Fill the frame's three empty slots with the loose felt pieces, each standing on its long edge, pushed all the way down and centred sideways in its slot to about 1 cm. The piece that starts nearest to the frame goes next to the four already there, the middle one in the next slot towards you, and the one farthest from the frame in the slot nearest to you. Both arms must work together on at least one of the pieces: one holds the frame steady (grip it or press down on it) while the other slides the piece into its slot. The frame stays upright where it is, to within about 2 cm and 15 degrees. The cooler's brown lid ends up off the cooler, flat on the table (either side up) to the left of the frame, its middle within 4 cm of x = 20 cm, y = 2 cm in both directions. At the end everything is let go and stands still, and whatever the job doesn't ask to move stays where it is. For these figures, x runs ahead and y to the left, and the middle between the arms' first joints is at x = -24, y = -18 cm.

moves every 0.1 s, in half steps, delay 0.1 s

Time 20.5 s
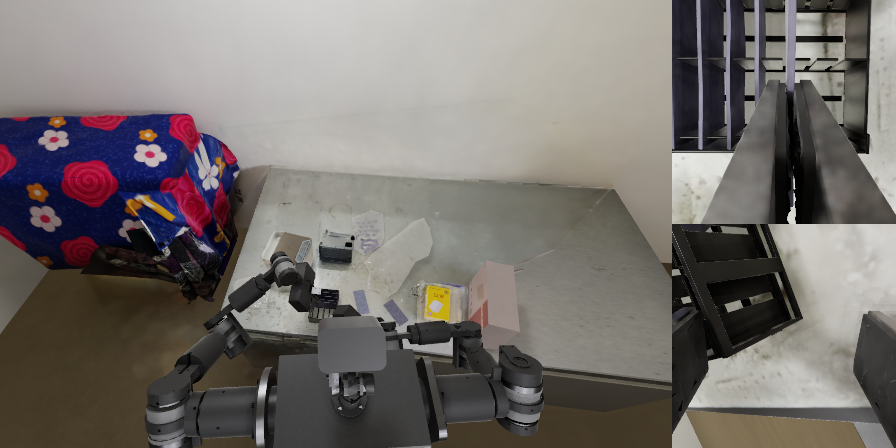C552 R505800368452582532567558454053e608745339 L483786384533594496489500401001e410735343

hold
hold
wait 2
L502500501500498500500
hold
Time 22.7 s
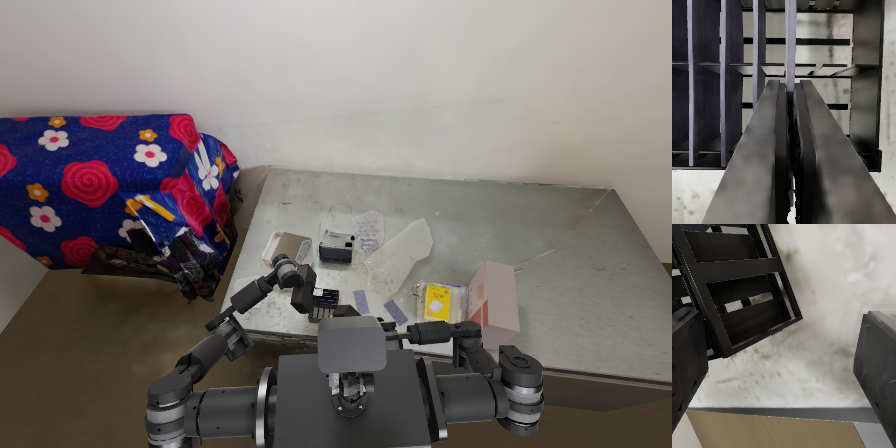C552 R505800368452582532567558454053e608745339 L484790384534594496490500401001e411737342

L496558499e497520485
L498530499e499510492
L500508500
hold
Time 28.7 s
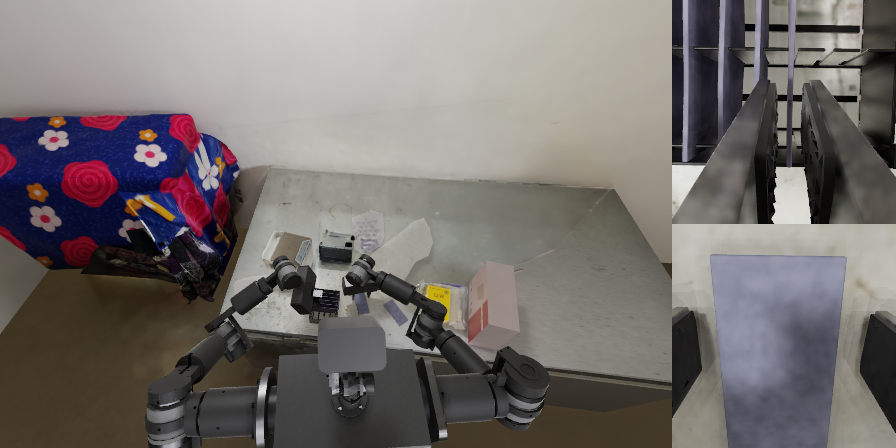C552 R529806400499600506599500516059e576726347 L483791384533594497489500401008e411737342

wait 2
R500502500
R500504500
R500504500
R500504500
R500506500
R500506500
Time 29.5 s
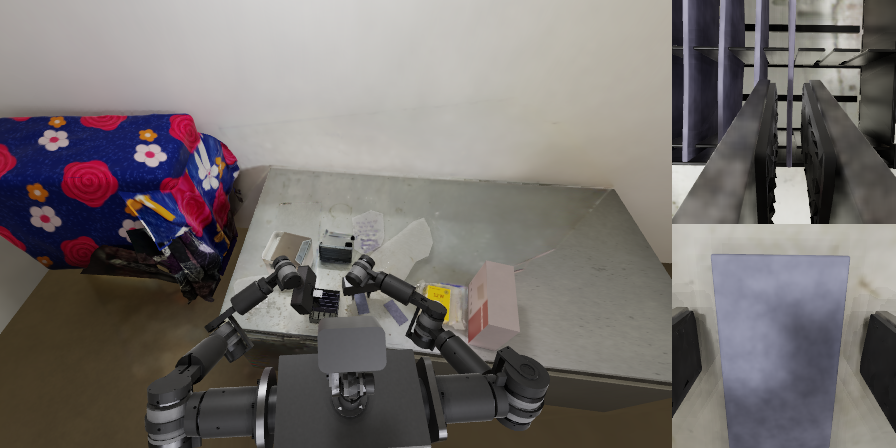C552 R529807400499600506599500516059e576726347 L483791384533594497489500401008e411737342

R500506500
R500504500
R498504499
R498506499
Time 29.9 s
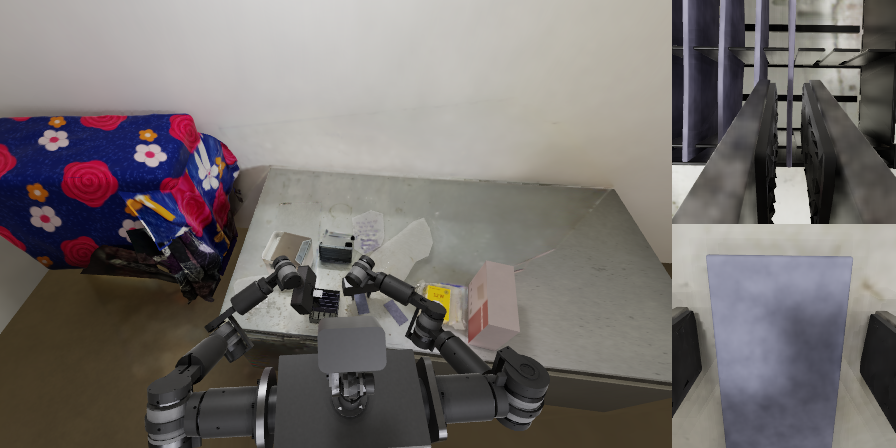C552 R528808400499600506599500516059e576726347 L483791384533594497489500401008e411737342

R500506500e508494506
Re508494506
hold
hold
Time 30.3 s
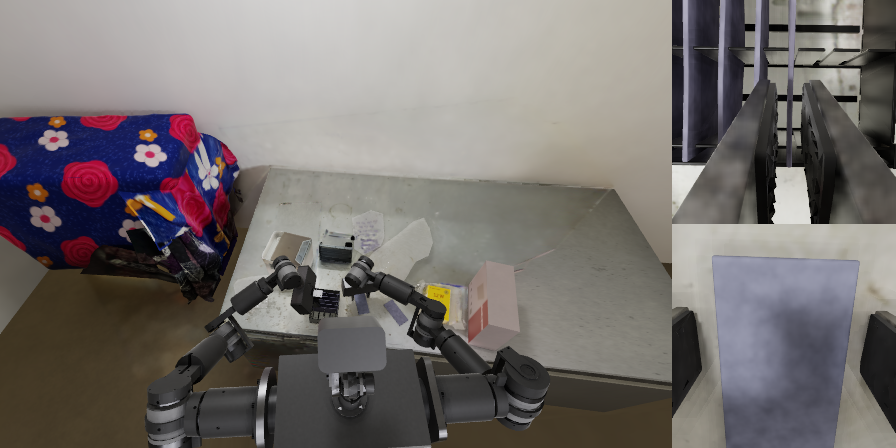C552 R528808400500600506598499518059e576725348 L483791384533594497489500401008e411737342

hold
R500500500500500500481
R500500500500500500481
R501502496500498500492
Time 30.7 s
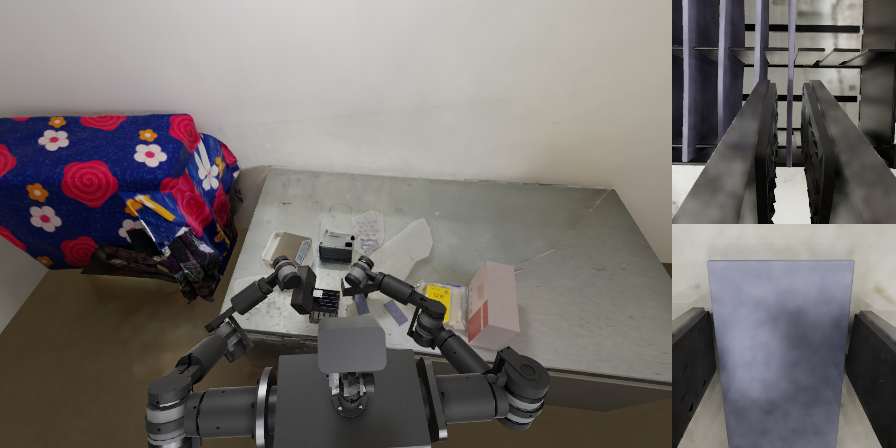C552 R528808400499600506598500517046e576725348 L483791384533594497489500401008e411737342

R500500497500498500494
R501502498500500500494
R500500500500502500494
R500500500500500500504
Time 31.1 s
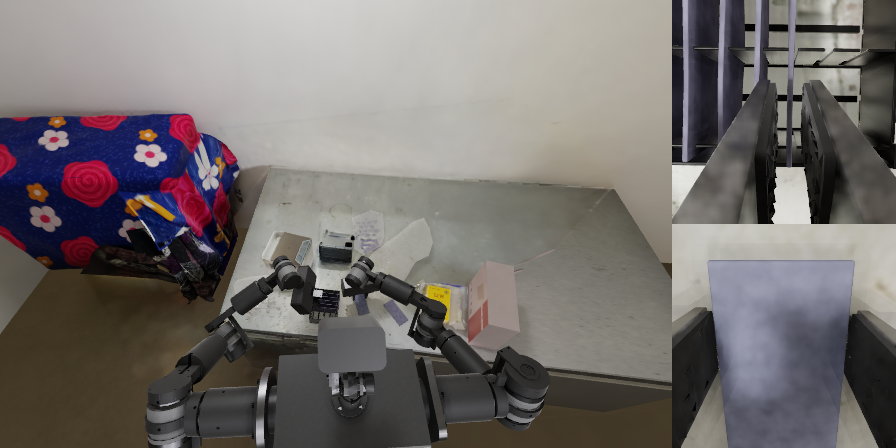C552 R528808400499600507598500518046e577725348 L483791384533594497489500401008e411736342

R500452500 L508474499492492497522
R500404500 L516446499485484496522
R497422500502508507500 L513454500484482495507
R492456497505516514500 L507472500484482495500
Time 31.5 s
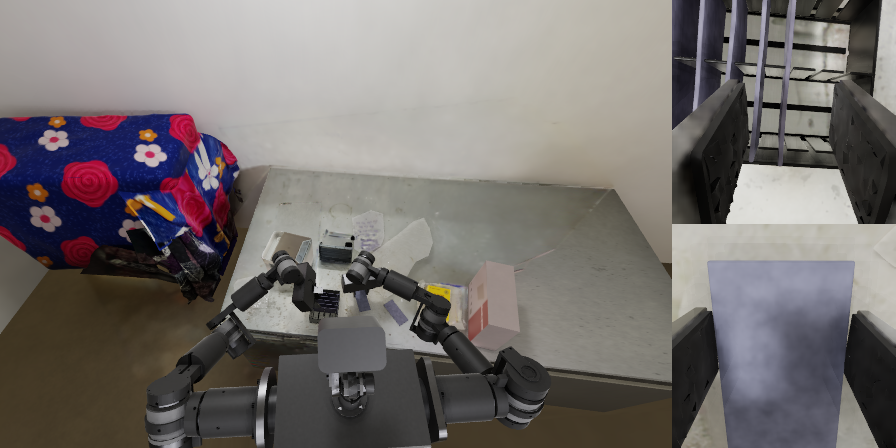C552 R527795400497600507599501516046e581724350 L485784384536593492499492400030e412734344

R489472491507522520500 L506480499484482495500
R485474486509526522500 L507480500484482495500e493480512
R484478485509528522500 L506480499484482495500e490478513
R481478485507528523500 L504480501484482495500
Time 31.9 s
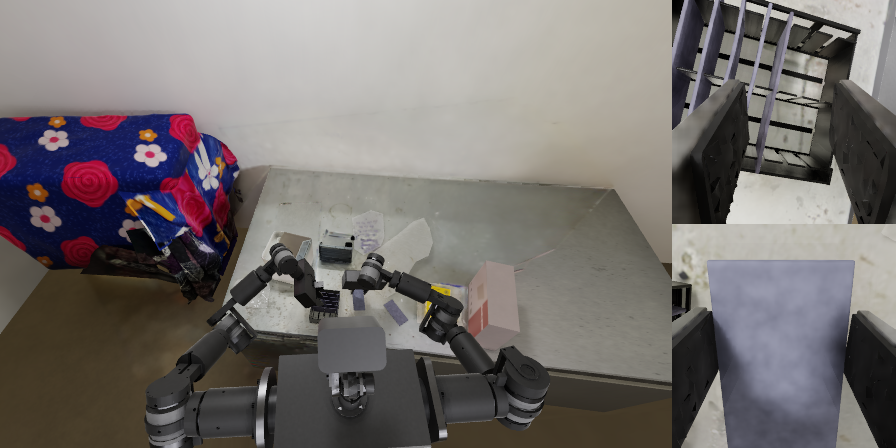C552 R524789397484598515599516498046e591729350 L487780383541590486512479403030e413731345

R481480485507526523500 L506482499482482494500
R481480483510526523500e522550471 L504480501482482494500
R481480483510526523500e516550467 L504480501484482495500
R479482484507526523500 L507480500484482495500
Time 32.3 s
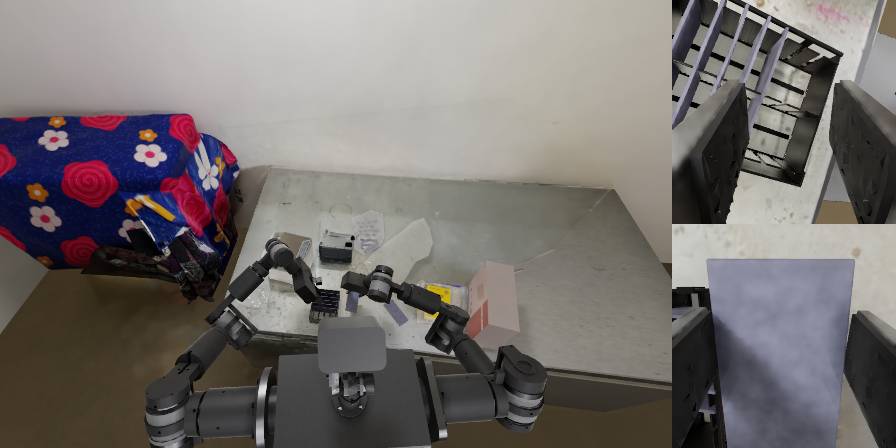C552 R519785393472592526592534480046e597738346 L487776383547586481524466409030e412728347

R478482483507526523500 L507480500484482495500e487484507
R478480483507528523500 L506480499484482495500e484484508
R478482483509528522500 L504480501484482495500
R478482483509526522500 L506480499484482495500
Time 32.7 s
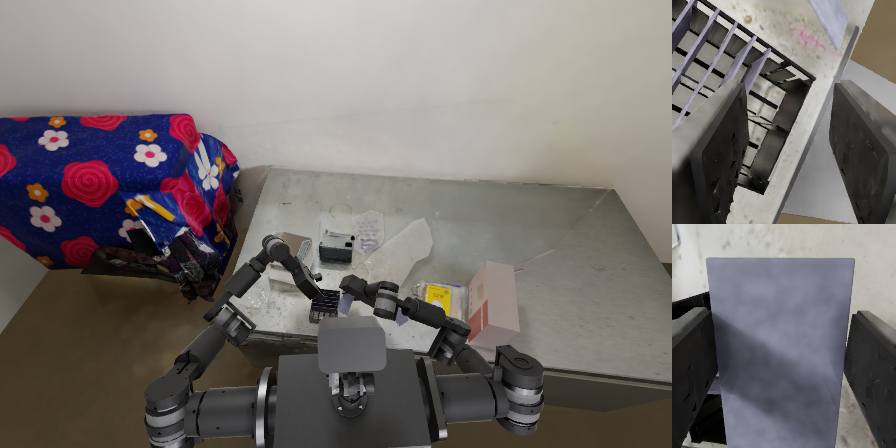C552 R515781390463585538579550464046e599746338 L489772383553582477535454418030e411727347

R476482482509526525500 L506480499484482495500
R478482483509526525500 L504480501484482495500
R478482483509526522500e494524468 L504480501482482494500
R477480484509526522500e490520470 L506480499482482494500
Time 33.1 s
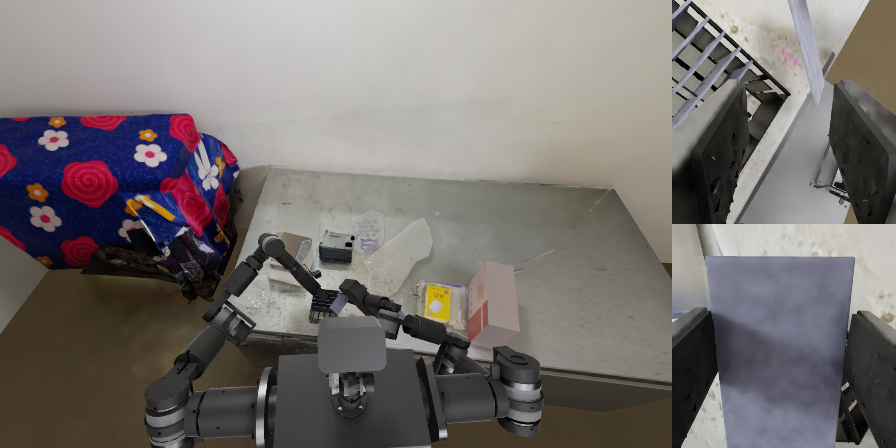C552 R511778387459575551561565454046e598753330 L490768383560576475543443430030e410727347

R477478487509526522500 L506482499484482495500e483496502
R476478489507528523500 L506482499484482495500e482496501
R485488493505516514500 L502490501491490495500
R495496496 L502496501
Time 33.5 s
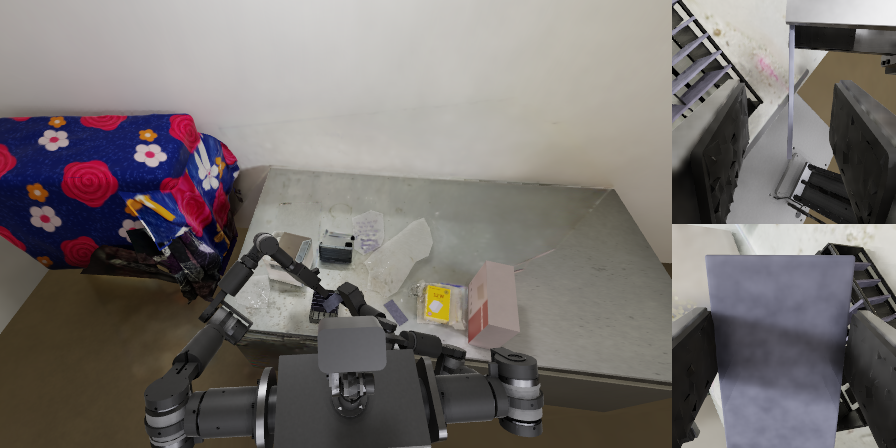C552 R506773384458566562541575448046e595756325 L491765383565572474549435442030e408726347

hold
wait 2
R481474518
R462448536
R472460524
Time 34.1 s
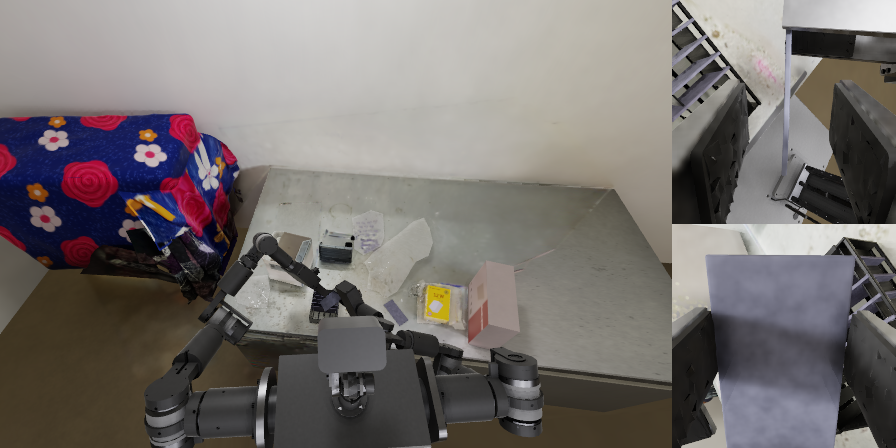C552 R502769388458566562542575449046e592755326 L491765383565571474549435442030e408727347

R491488505e498488516
Re505494509
hold
hold
